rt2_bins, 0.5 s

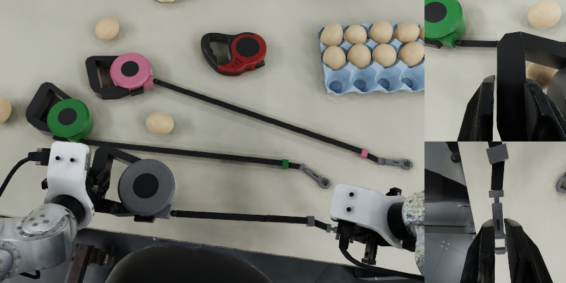R 199 -200 76, -2 32 -95, 98 -17 -8, 9. L 232 194 83, 70 -2 -71, 2 -100 4, 22. Camera 92 -5 685, 34 5 -94, 15 -99 0

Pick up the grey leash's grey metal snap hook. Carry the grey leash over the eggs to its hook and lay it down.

0 131 144 128 128 129 131 255 133 79 127 119 127 105 255
